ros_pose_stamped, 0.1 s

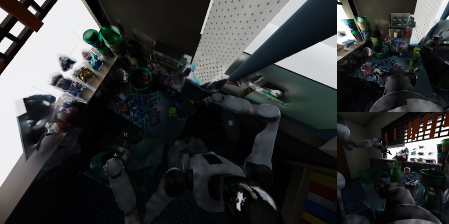R 433 106 179, -20 97 -16, 98 20 0, 101. L 305 458 283, 75 -32 -57, -38 -92 1, 102. Camera 248 231 1192, 17 -1 -98, -8 -100 0
right_pose: {position: {x: 0.4327, y: 0.1056, z: 0.1795}, orientation: {x: -0.481, y: -0.592, z: -0.408, w: 0.502}}
right_gripper: {position: 0.1007}
left_pose: {position: {x: 0.3049, y: 0.4578, z: 0.2826}, orientation: {x: 0.871, y: -0.170, z: 0.451, w: 0.095}}
left_gripper: {position: 0.1018}

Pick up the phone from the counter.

right_pose: {position: {x: 0.4247, y: 0.1039, z: 0.1797}, orientation: {x: -0.506, y: -0.561, z: -0.399, w: 0.519}}
right_gripper: {position: 0.1005}
left_pose: {position: {x: 0.3081, y: 0.4551, z: 0.2766}, orientation: {x: 0.866, y: -0.209, z: 0.445, w: 0.096}}
